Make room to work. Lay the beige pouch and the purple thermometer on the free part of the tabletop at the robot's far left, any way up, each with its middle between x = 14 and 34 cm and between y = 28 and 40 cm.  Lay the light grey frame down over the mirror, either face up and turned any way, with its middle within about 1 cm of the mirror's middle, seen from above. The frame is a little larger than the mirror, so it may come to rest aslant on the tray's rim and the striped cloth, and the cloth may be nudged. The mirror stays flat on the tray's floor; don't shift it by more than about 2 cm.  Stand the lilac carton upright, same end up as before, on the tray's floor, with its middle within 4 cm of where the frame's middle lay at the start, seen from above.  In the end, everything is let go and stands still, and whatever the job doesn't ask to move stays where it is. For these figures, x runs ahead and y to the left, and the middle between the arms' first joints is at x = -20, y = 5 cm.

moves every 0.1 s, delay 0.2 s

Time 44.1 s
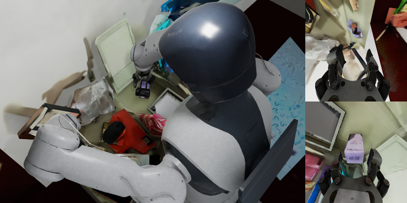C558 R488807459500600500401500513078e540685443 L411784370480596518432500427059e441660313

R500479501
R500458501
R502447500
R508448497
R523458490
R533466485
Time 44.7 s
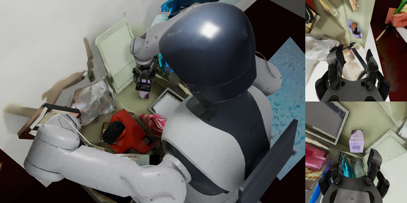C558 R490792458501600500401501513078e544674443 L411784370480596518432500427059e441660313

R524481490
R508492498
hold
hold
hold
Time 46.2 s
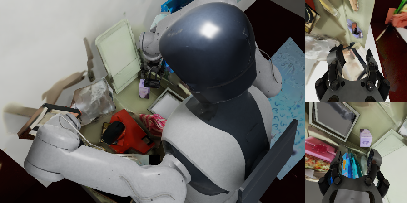C558 R499781454500600500401500513078e553661443 L411784370480596518432500427059e441660313

hold
hold
hold
hold
hold
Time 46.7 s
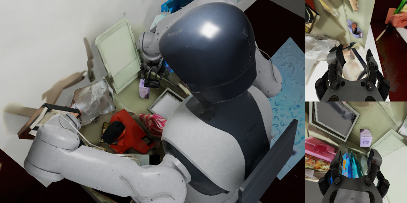C558 R499781454500600500401500513078e553661443 L411784370480596518432500427059e441660313

done
